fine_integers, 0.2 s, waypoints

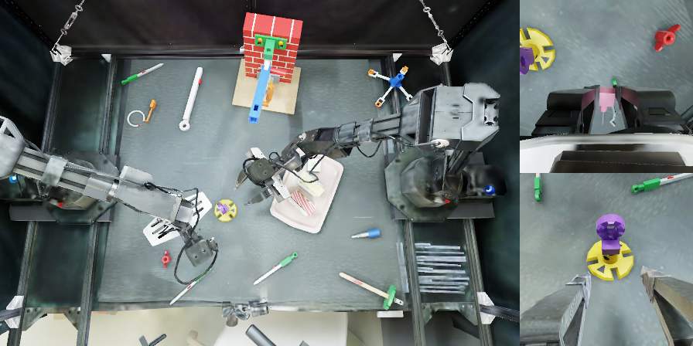R -31 25 69, -47 73 -49, 84 54 1, 41. L -98 173 94, -5 12 -99, -58 81 13, 14. Camera -165 -10 877, 23 -1 -97, -1 -100 1
-3074,2529,6887,-10216,-18872,-6091,4059,-9845,17302,9437,9528,-29715,-2002,1369

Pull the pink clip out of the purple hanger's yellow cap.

-3074,2529,6887,-10216,-18872,-6091,4214,-10672,16193,9919,12266,-29090,-2410,0
